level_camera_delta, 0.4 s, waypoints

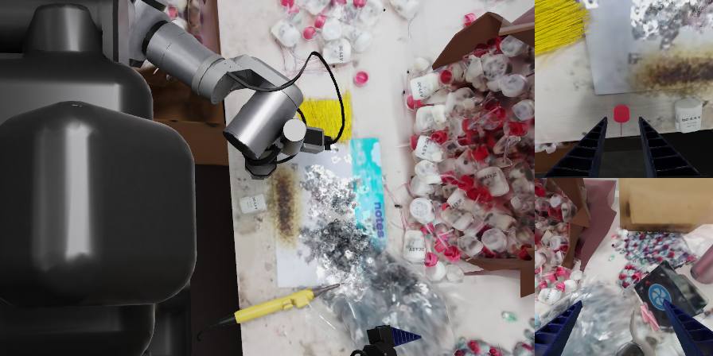R 248 1086 -101, 82 55 17, 21 -1 -98, 103. L -17 1228 279, 0 100 0, -2 0 -100, 42. Camera 1261, 0 98 19, 100 0 0

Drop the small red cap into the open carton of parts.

L501516502501501500498
